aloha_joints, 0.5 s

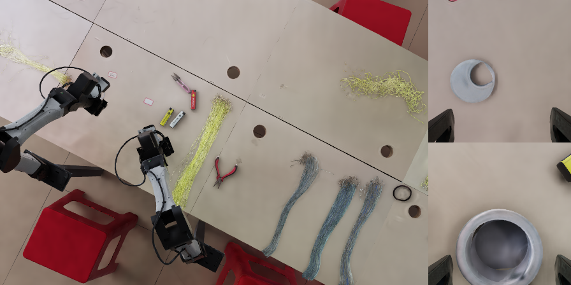R joints 49 114 74 -28 0 0, 289 -8 27, 24 27 -93, 75 -66 0, 79. L joints -11 97 63 -41 0 0, 344 273 63, 25 -5 -97, -19 -98 0, 75. Camera 290 -242 1523, 8 2 -100, 46 -89 2
[-0.192, 1.694, 1.093, -0.712, -0.003, 0.001, 0.76, 0.851, 1.987, 1.283, -0.497, 0.001, 0.002, 0.81]

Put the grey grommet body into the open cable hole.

[-0.133, 1.760, 1.135, -0.718, -0.004, -0.004, 0.77, 0.849, 2.003, 1.285, -0.444, -0.003, 0.001, 0.81]
